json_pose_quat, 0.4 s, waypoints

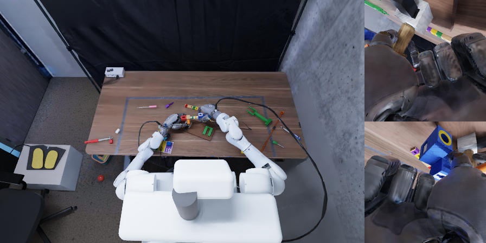R 532 -55 120, 6 25 -97, -100 1 -6, 25, tips -51 -148 238, -49 -183 239, -25 -147 137, -3 -149 133, 15 -155 126. L 529 27 72, 8 -86 -50, 100 9 0, 19, tips -69 152 225, -70 181 226, -35 153 129, -16 156 127, 5 164 120. Camera -160 41 1321, 48 2 -88, -1 -100 -2
{"right": {"position": [0.532, -0.055, 0.120], "rotation": [0.110, -0.700, 0.702, 0.069], "gripper": 0.025, "thumb": [-0.051, -0.148, 0.238], "index": [-0.049, -0.183, 0.239], "middle": [-0.025, -0.147, 0.137], "ring": [-0.003, -0.149, 0.133], "little": [0.015, -0.155, 0.126]}, "left": {"position": [0.529, 0.027, 0.072], "rotation": [0.368, 0.584, 0.640, -0.338], "gripper": 0.019, "thumb": [-0.069, 0.152, 0.225], "index": [-0.070, 0.181, 0.226], "middle": [-0.035, 0.153, 0.129], "ring": [-0.016, 0.156, 0.127], "little": [0.005, 0.164, 0.120]}}

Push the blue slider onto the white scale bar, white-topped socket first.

{"right": {"position": [0.531, -0.045, 0.119], "rotation": [0.109, -0.700, 0.702, 0.070], "gripper": 0.000}, "left": {"position": [0.528, 0.026, 0.071], "rotation": [0.365, 0.586, 0.639, -0.339], "gripper": 0.000}}
